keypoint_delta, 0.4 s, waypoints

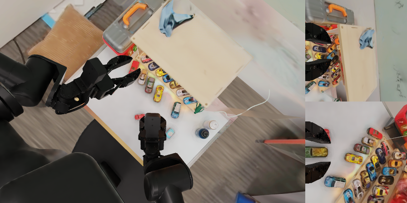R -7 1041 27, 1 84 55, 100 0 -2, 44. L -71 840 187, 68 55 48, 59 -2 -81, 36. Camera 1097, -1 100 9, 100 1 0

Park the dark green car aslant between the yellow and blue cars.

R500500500495500500504500500 L493490505503499493500499501
